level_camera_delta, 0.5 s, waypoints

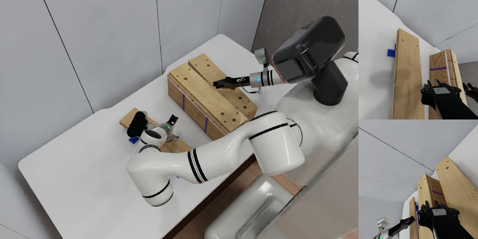R 155 867 767, -90 39 19, 43 84 33, 24. L -26 919 612, 19 71 68, 47 -67 57, 23. Camera 1032, 0 82 57, 100 0 0

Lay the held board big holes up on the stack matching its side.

R486499489500499500501 L498517501500500500501
